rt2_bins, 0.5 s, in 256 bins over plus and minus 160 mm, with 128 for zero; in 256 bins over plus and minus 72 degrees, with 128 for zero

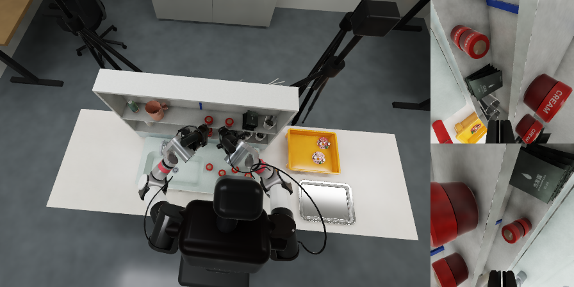R 466 33 329, 61 30 -74, -69 -25 -68, 0. L 468 126 334, 67 -22 -71, 73 -1 68, 0. Camera 66 49 1331, 32 2 -95, 8 -100 1

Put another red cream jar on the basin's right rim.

0 145 149 146 126 127 133 255 142 149 146 127 127 132 255
